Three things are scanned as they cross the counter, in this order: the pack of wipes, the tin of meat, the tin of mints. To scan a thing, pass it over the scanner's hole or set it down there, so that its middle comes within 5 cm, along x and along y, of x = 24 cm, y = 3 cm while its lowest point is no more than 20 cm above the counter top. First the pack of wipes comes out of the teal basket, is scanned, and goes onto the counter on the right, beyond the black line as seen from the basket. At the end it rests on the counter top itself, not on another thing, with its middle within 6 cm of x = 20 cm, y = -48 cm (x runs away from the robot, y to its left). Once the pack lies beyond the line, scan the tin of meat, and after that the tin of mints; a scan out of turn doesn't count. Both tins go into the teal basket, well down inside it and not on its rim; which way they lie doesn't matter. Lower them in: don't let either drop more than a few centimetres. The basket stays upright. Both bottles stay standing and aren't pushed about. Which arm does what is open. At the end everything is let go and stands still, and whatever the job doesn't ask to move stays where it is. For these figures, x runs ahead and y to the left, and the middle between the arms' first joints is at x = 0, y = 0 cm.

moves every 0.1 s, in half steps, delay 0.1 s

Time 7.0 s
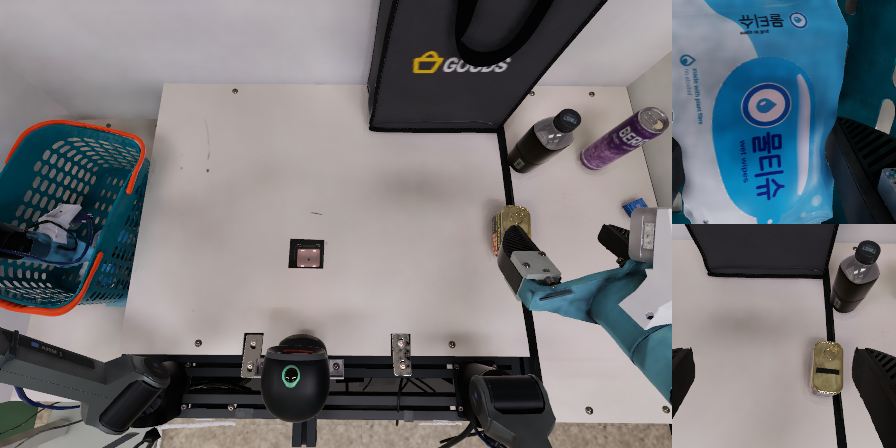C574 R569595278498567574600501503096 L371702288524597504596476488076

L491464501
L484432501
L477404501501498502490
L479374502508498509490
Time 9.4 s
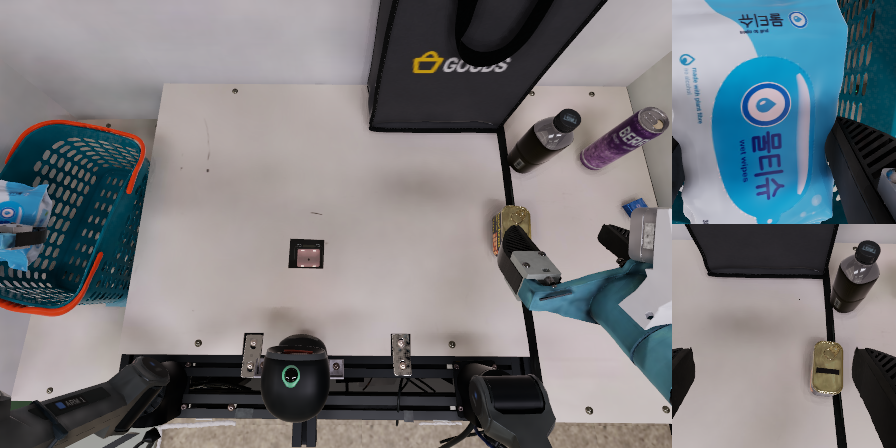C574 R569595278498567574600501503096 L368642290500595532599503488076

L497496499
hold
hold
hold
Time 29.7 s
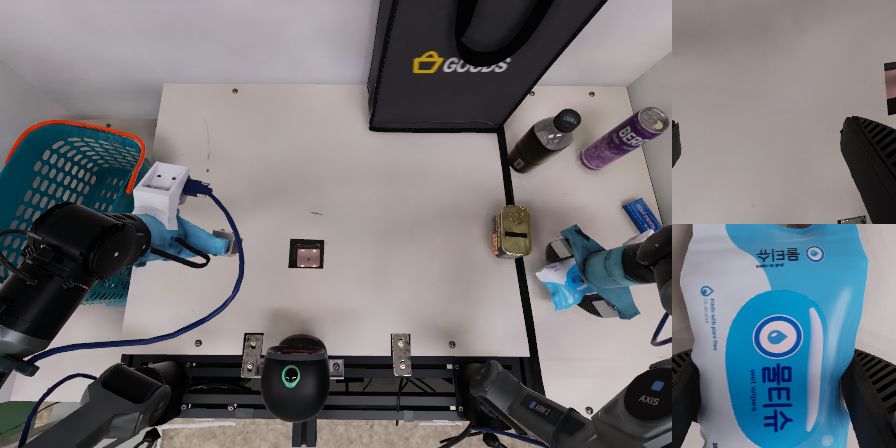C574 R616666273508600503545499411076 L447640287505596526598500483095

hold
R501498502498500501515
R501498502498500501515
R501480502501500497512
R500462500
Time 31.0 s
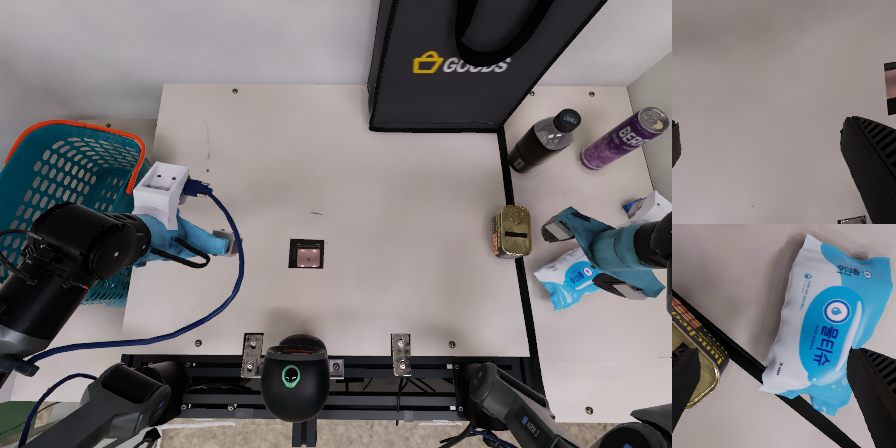C574 R606648282512598514576500435089 L447640287505596526598500483095

R435478551507432496500
R435478551507434496500
R445480544507442496500
R453480538507450496500
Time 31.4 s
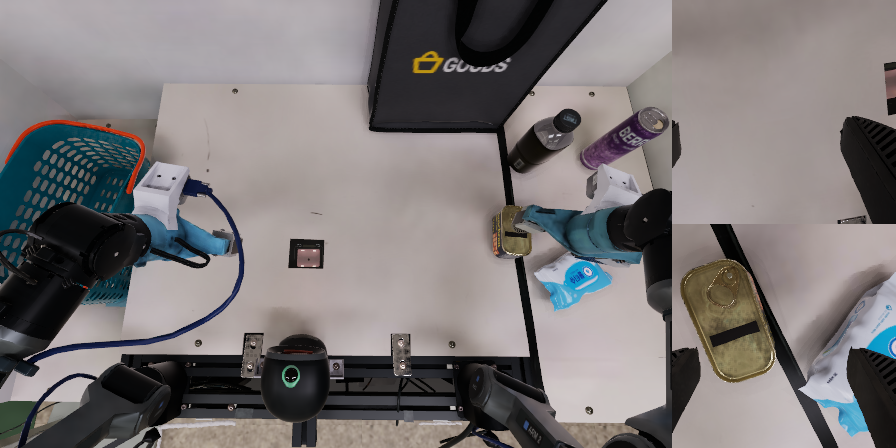C574 R597646289507598519593501463089 L447640287505596526598500483096

R467484529505464497500
R475486524505474497500
R484490516504484499500
R491494508503492501500
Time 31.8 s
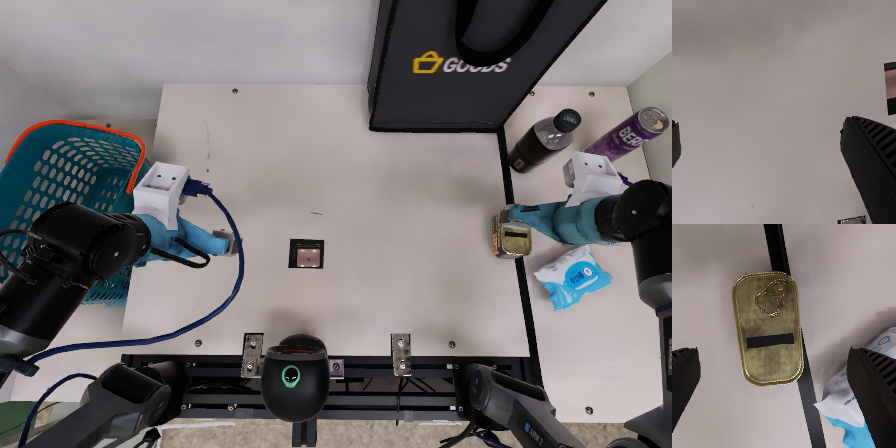C574 R592644293504597522598500481089 L447640287505596526598500483096

R496494508
R497494507
R497494507
R496496505
R496496505
R498496504
R498496504
R498496504
R496496505
R496496505
R498496504
R498496504
R499496506
R499496506
R498496504
R498496504
R498496504
R498498504
R498496504
R498496504
R498496504
R498496504
R498496504
hold
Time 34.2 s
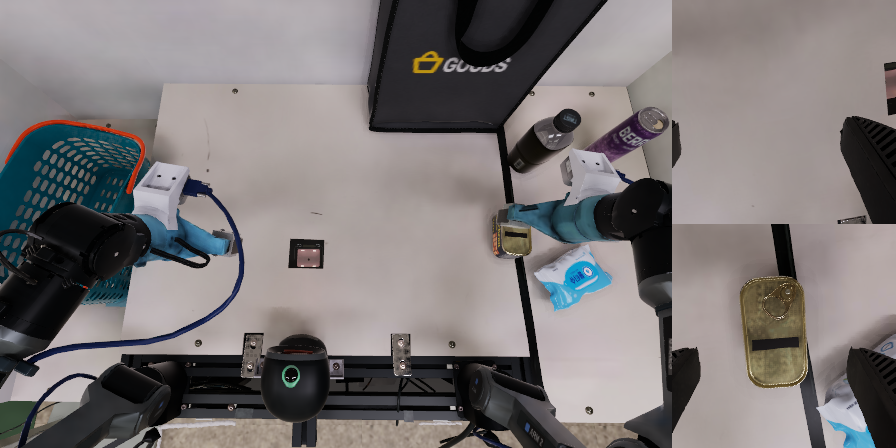C574 R591644294503597523599500484089 L447640287505596526598500483096

hold
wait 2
R501520502493496500500
R501540504484494501500
R501572509478492503500
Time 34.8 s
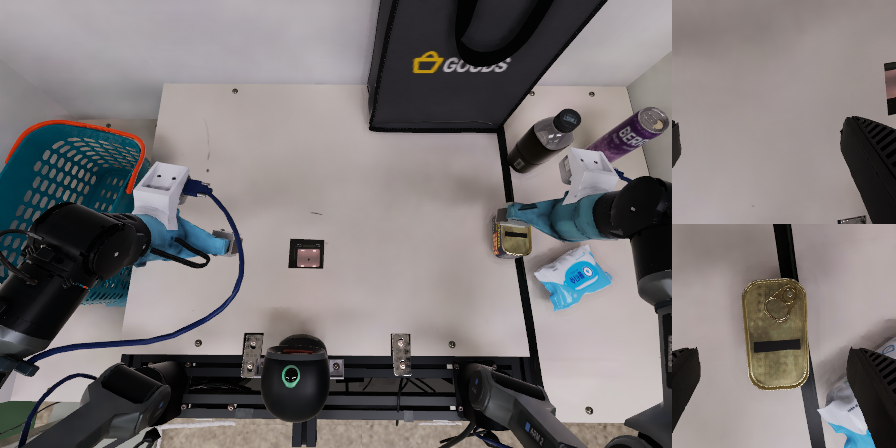C574 R591645295503598521599501485089 L447640287505596526598500483096

R503592512472490502500
R506594508481492501500
R507588503489494498500
R508568497
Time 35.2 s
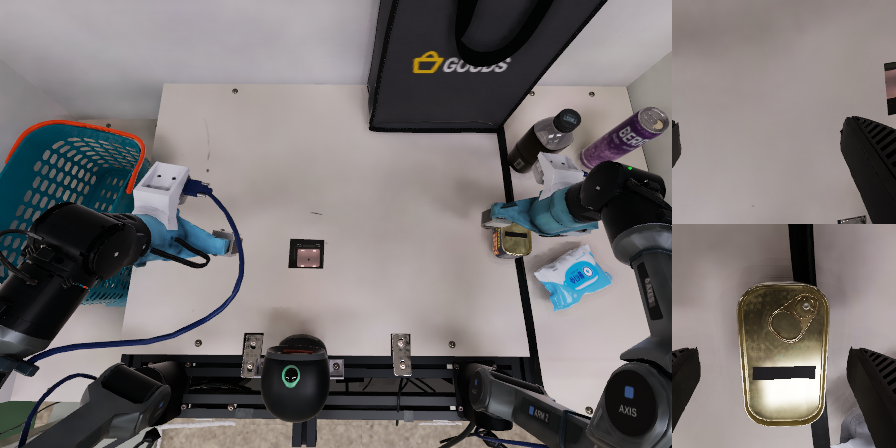C574 R590659297499600509599502488089 L447640287505596526598500483096

R506554494
R506534494
R506518494
R504510492
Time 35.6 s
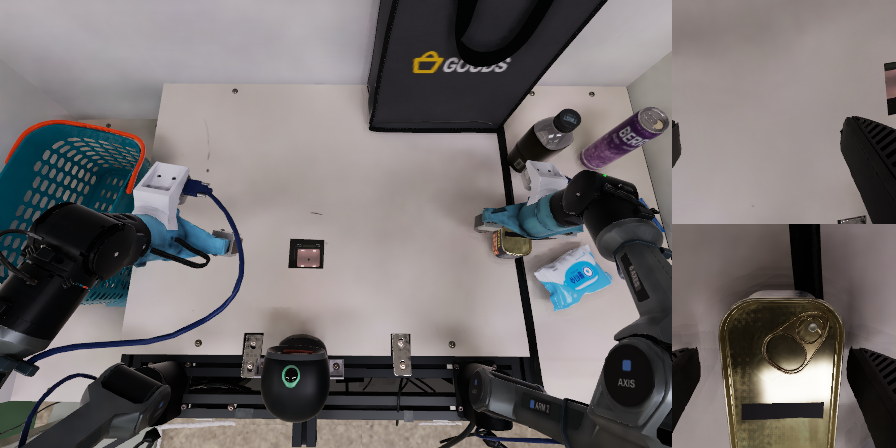C574 R590666297499600509599502489089 L447640287505596526598500483096

R503508491
R505508489
R505508489
R505508489
R505508489
R505508489
R503506491
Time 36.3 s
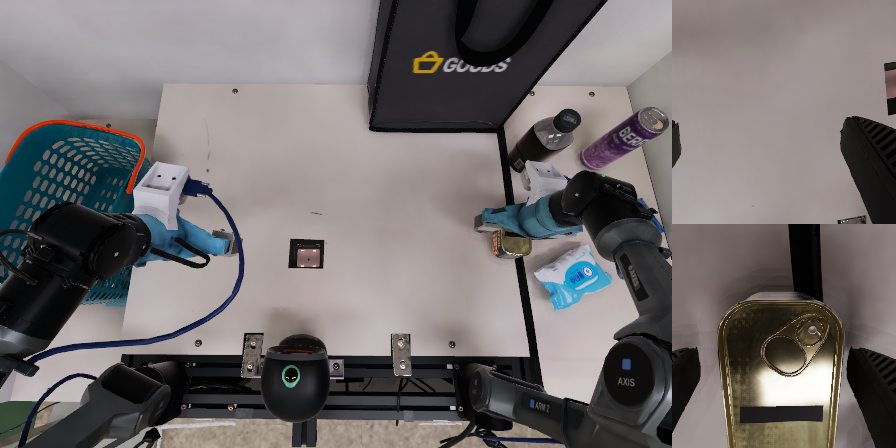C574 R591667297500600509599501489089 L447640287505596526598500483096

R501504494
hold
hold
hold
R502500499500500500460
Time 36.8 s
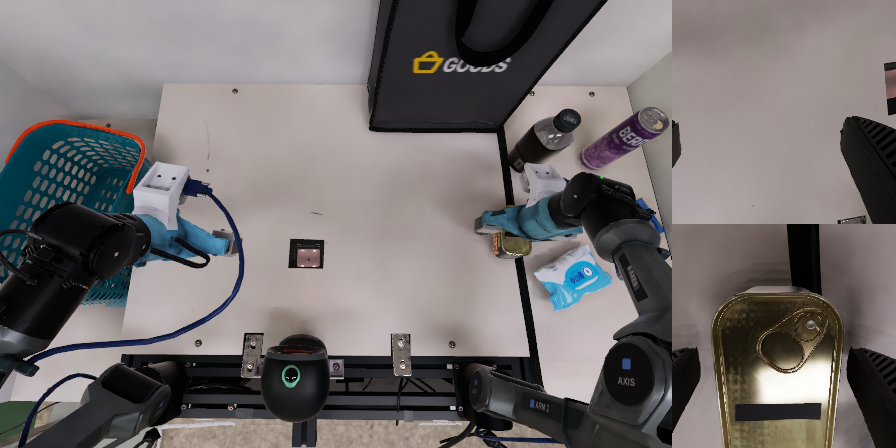C574 R591667296500600508599501490089 L447640287505596526598500483096

R502500499500500500460
R500500500500500500460
R499500498500500500460
R499500498500500500460
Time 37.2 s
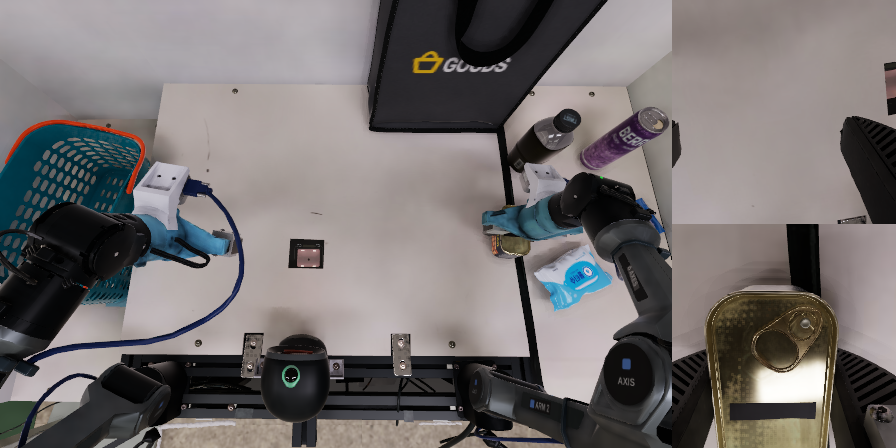C574 R591667296500600508600500490056 L447640287505596526598500483096

R500502500500502500460
R499486498
R500470500
R494444499503500501490
R488418501507500500490
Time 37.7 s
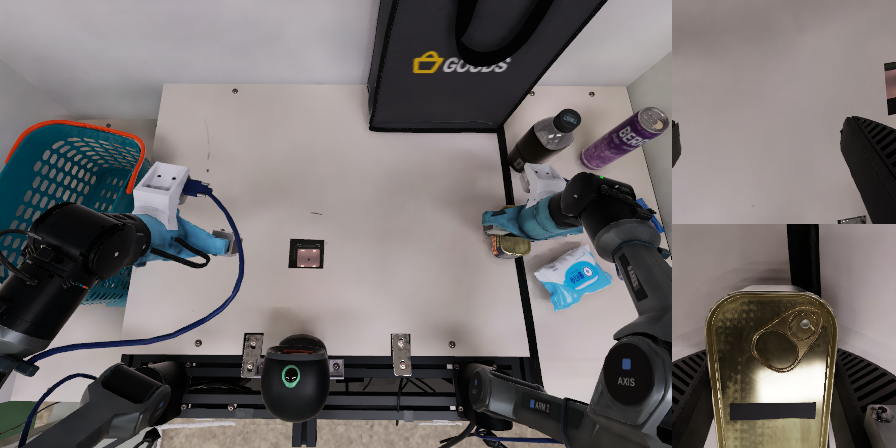C574 R591666296500600507600501490056 L447640287505596526598500483096

R482406505513502498490
R476406507516502499490
R477424506514502500490
R482440505512502499490
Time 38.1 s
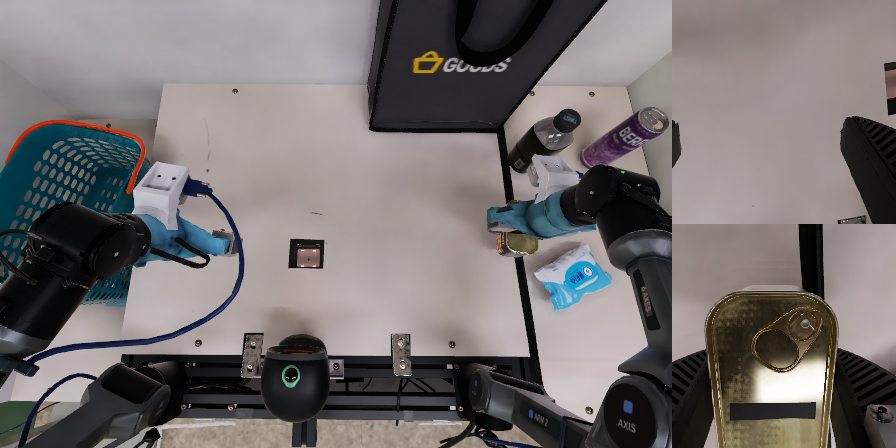C574 R588654295501599511600500491056 L447640287505596526598500483096

R489458505510504501490
R493470507507504500490
R497474507507504500490
R498476508507502500490
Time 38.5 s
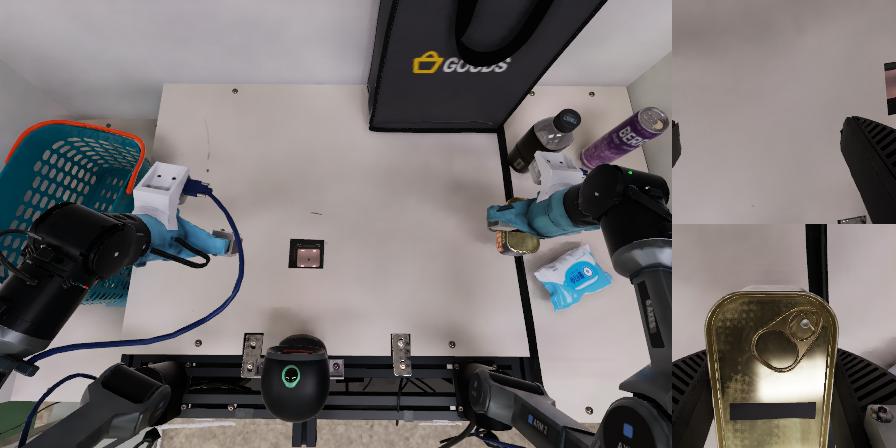C574 R586652295501599512600500491056 L447640287505596526598500483096

R498476508507502500490
R498476508507502500490
R498476508507502500490
R498476508507502500490
R498476508507502500490
R498482508507502500490
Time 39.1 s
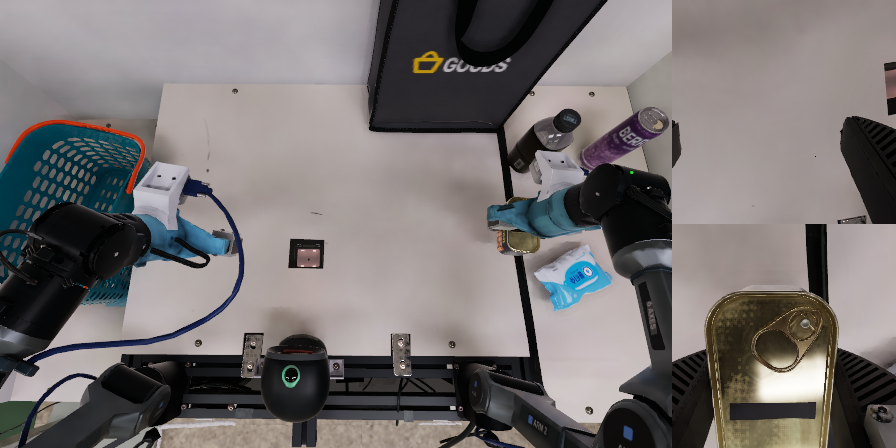C574 R586651295501599513600500491056 L447640287505596526598500483096

R499490506
R498496501
hold
hold
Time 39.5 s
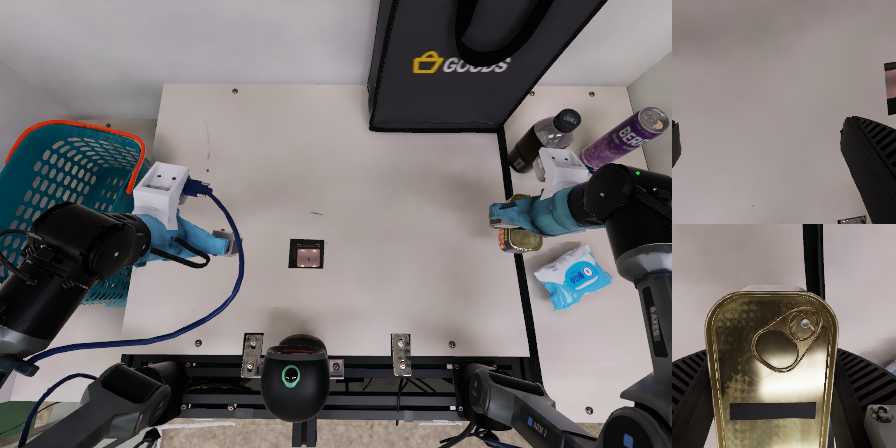C574 R586649295501599515600500491056 L447640287505596526598500483096

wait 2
R480502499500502500490
R460504498
R428510490497506499490
R410516484496508501490
R389520478494510499490
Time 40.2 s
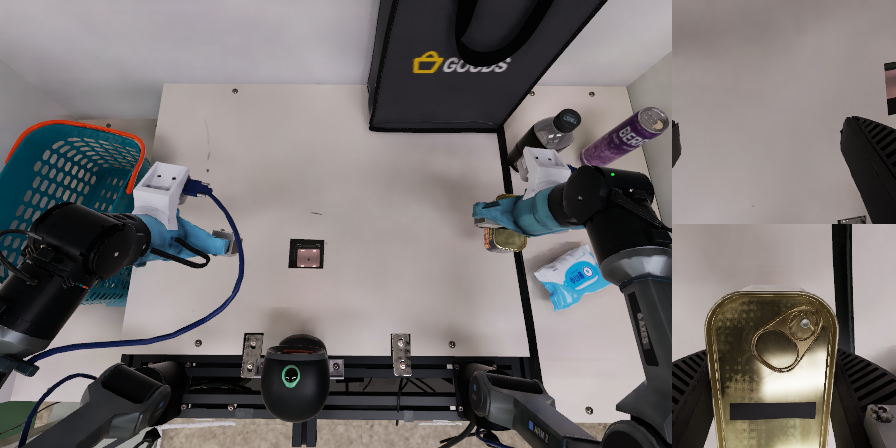C574 R577649295501599514599501489056 L447640287505596526598500483096

R375520478494510499490
R362522477496512498490
R356524476496514498490
R351528475494514499490
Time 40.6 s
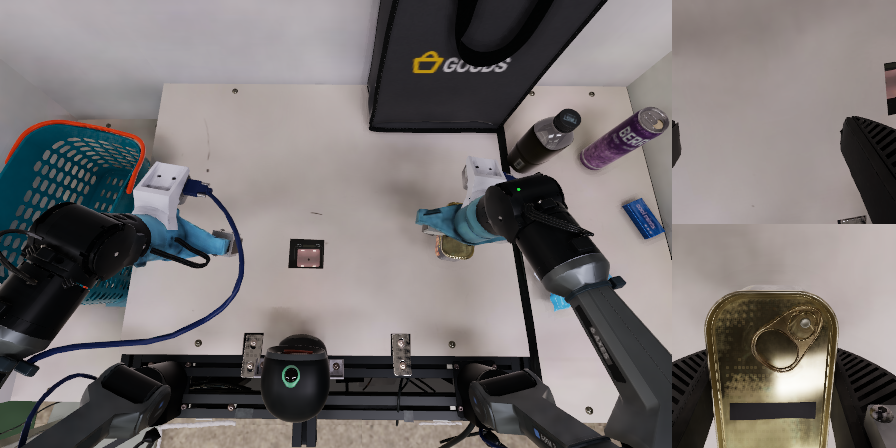C574 R552652290502599512599500484056 L447640287505596526598500483096

R346528478494514499490
R348528481494514499490
R352528481495514496490
R395546484495510496490
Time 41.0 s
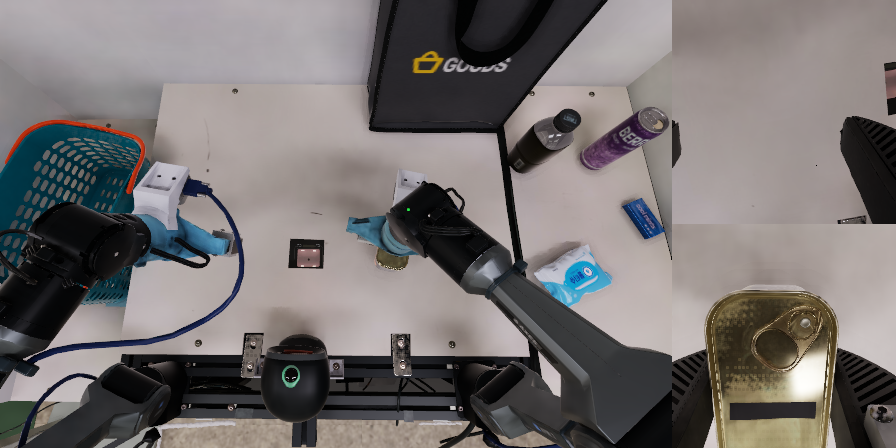C574 R527655287501599510598501478056 L447640287505596526598500483096

R432562488497508495490
R474564493497504495490
R491556501
R504538502
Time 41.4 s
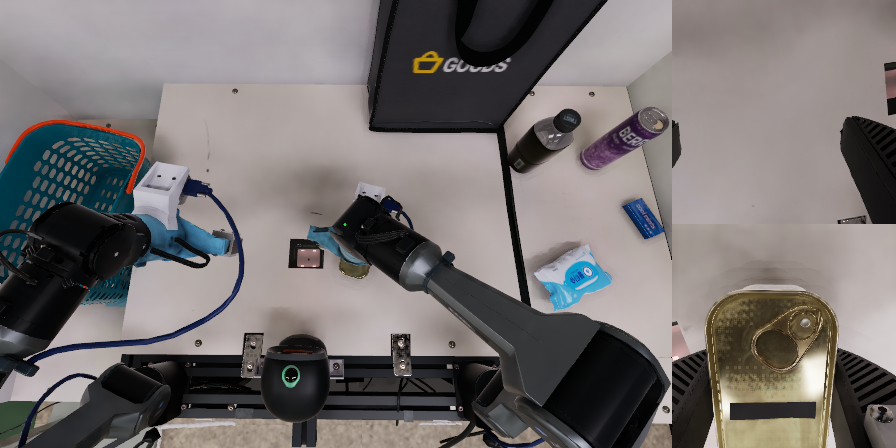C574 R515663285502600508597500474056 L447640287505596526598500483096

R508524502498500494490
R510516501498498494490
R510514501498498494490
R510512501498498494490
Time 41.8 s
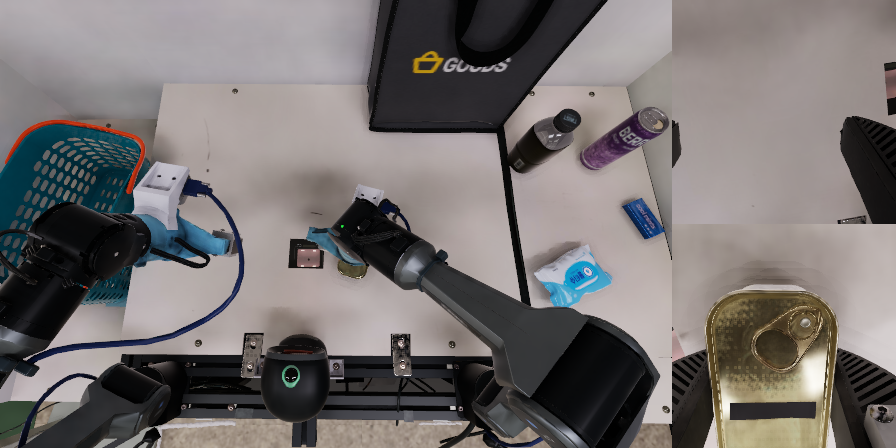C574 R515665285502600508597500474056 L447640287505596526598500483096

R510512501
R510512501
R510512501
R510512501
R507508500
R504506499
R503504498
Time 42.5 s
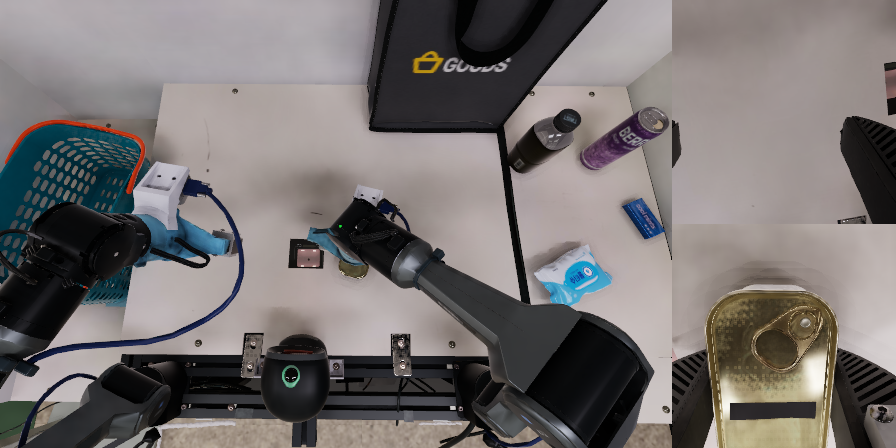C574 R515666285504600508597498474056 L447640287505596526598500483096

hold
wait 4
R502500499500500500540 L500498500500500500494
R502500499500500500540 L500500500500500500494
R500480500503500501534
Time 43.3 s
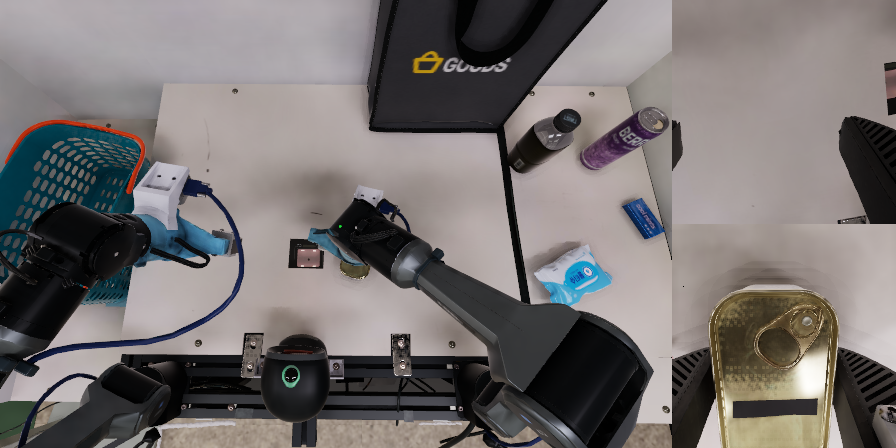C574 R516666285504600508597498475082 L447640287505596526598500483091

R500460500504500499513
R504422502512502499500
R509392503517502501500
R560402508519512499500 L519500499
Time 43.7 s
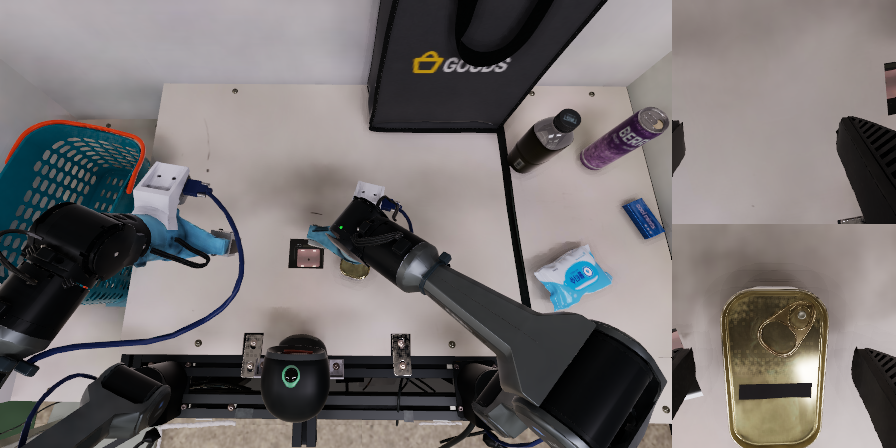C574 R516659286505599512597499475095 L447640287505596526598500483091

R610426513518520498500 L538500499503502501500
R651458514514530493500 L571502498
R670480514512532489500 L598504499504502499500
R675488513511532488500 L633506500508502497500
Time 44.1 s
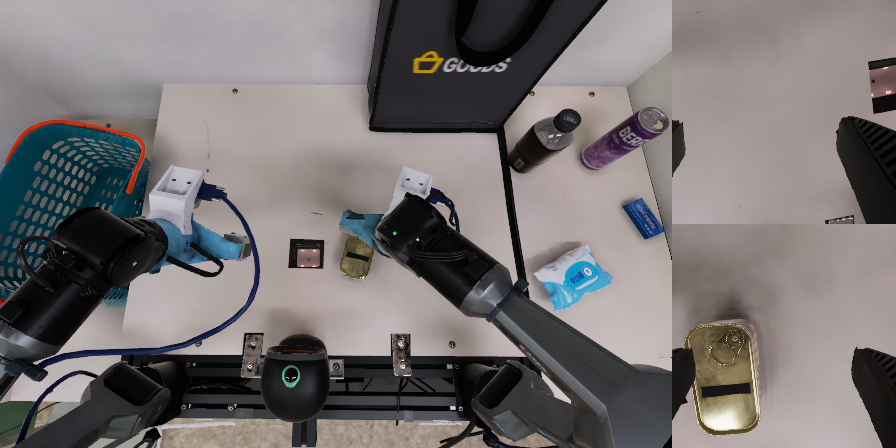C574 R532647288507597522593501464095 L454641286504596527598501481091

R673488514509532489500 L654504500509504496500
R669488519511530491500 L667504501509504496500
R665488524513528491500 L670504499509502496500
R661490532513528491500 L669506497509502496500
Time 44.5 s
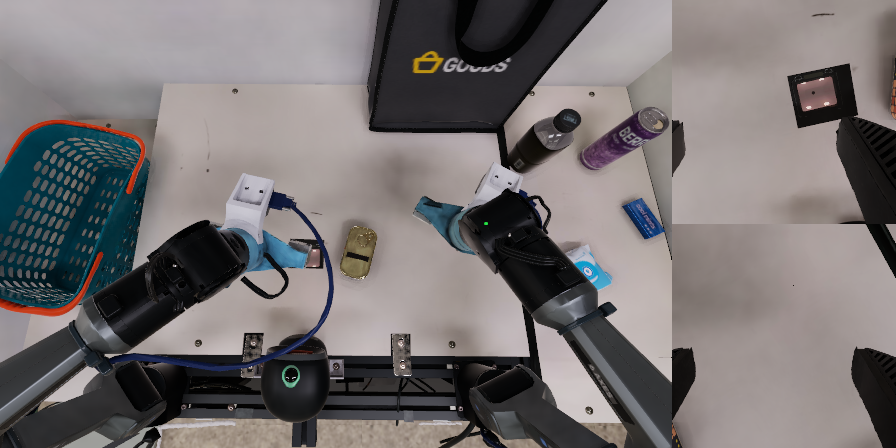C574 R562645291518595524584498445095 L478642285505595530597502477090

R661490536515528490500 L666506497509502496500
R663490535515528490500 L644506495508502497500
R665494531514528488500 L621506494506502498500
R667498523513528487500 L586506495
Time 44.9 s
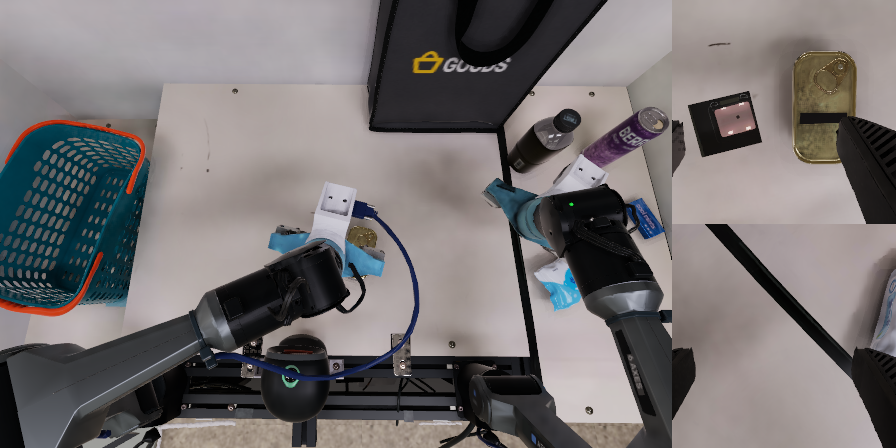C574 R589644296527592527572499430095 L505643285508593535597501475090

R669498519513526484500 L560506496503500501500
R669500512512526482500 L532504498
R670500506509526482500 L514502500
R666502511511526483500 L504500499
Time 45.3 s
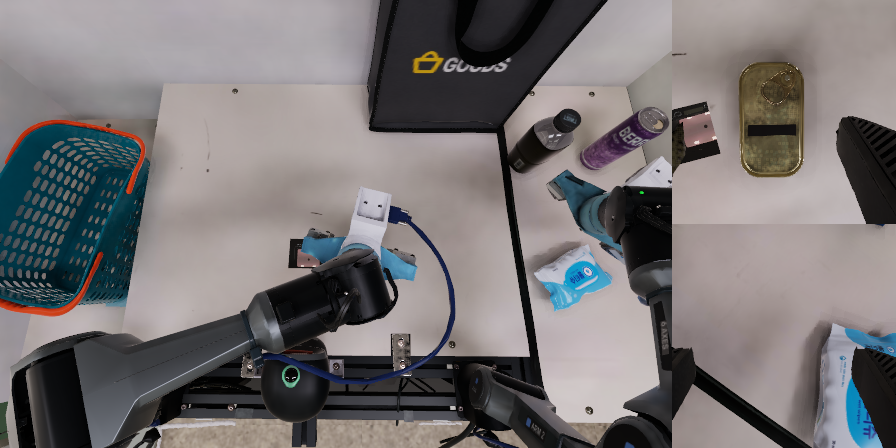C574 R618645297539588526558498418095 L514644284508593536597501474090

R665502517512526482500
R644506521511522483500 L504500499
R627510521510520486500 L504500499
R585518515508514490500 L504500499
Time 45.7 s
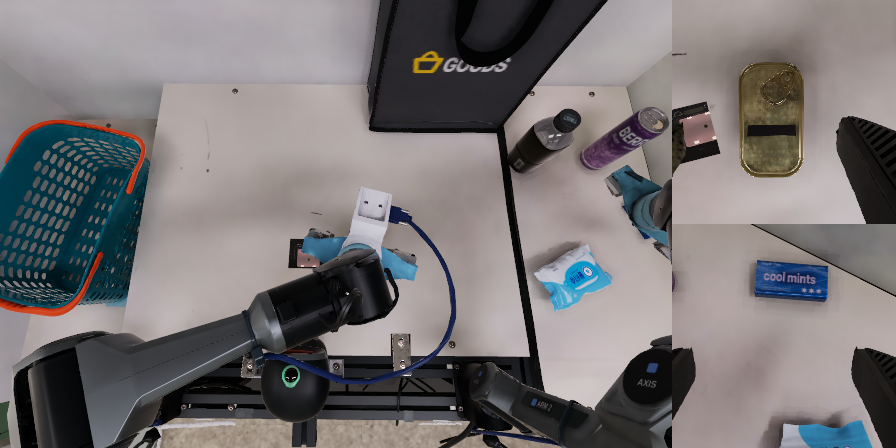C574 R643646299551583523545497411095 L514644284508593536597501474090

R553524510508508494500 L504502499
R526518509505504497500 L504502499
R513508506
R507504503
